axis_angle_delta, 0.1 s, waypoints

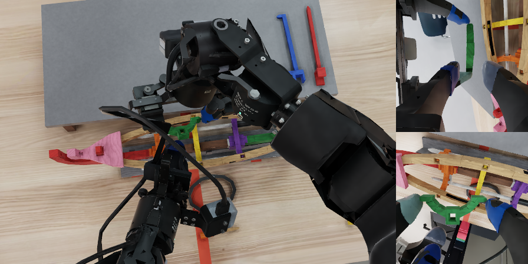R 329 18 154, -14 23 -96, 14 -96 -25, 73. L 279 27 174, 83 -28 -48, -44 17 -88, 25. Camera 130 14 824, 26 -3 -97, -12 -99 0

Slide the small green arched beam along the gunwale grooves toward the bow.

right position: 0.0 0.0 0.0; rotation: 0.95 -0.31 -0.07 0.7; gripper: 6.2
left position: 0.1 0.0 0.1; rotation: -0.65 -0.63 0.43 0.3; gripper: 2.5
